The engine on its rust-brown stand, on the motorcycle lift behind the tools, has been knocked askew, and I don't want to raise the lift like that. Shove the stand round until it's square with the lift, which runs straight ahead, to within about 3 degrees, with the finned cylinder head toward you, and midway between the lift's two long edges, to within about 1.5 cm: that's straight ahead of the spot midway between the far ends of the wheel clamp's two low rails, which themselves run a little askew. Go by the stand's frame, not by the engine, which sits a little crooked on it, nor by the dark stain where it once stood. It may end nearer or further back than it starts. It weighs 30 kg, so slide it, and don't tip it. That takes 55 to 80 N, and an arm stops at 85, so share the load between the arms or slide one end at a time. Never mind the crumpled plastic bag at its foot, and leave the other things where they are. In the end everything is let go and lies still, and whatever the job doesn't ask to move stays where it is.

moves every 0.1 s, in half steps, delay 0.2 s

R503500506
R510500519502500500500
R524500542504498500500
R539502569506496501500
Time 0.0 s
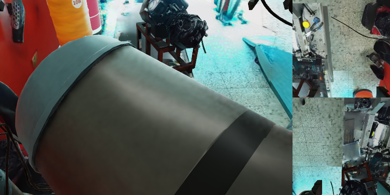C544 R576556392499587550400501496087 L397555386499588548400500499087

R553504599510494501500
R568510630514494501500
R579520657516492501500
R585532683518492502500
R589550705520490502500
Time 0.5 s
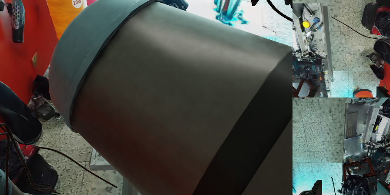C544 R583557405497584554400501494087 L397555386499588548400500499087

R589568721522488504500
R586590733524486504500
R563576681518488502500
R555594684518488502500
R548614688520488504500
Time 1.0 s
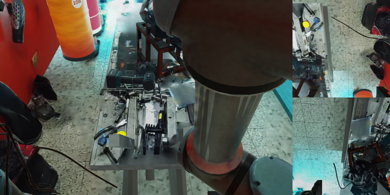C544 R597566437493578562401500488087 L397555386499588548400500499087

R541644703522486504500
R529620662518488504500
R517642663520486504500
R505662658520486504500
R493690663523484506500
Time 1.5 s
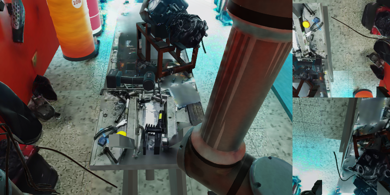C544 R603584464487571569402500482087 L397555386499588548400500499087

R490656626516488504500
R479672618518486504500
R466684608518486504500
R453706601519484506500
R440720590521482506500
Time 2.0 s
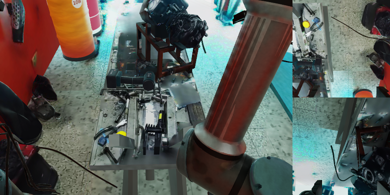C544 R602609484480564574403499475087 L397555386499588548400500499087

R428722573519482506500
R423714553519484506500
R421698536516484504500
R426676521514486505500
R433650510512488503500
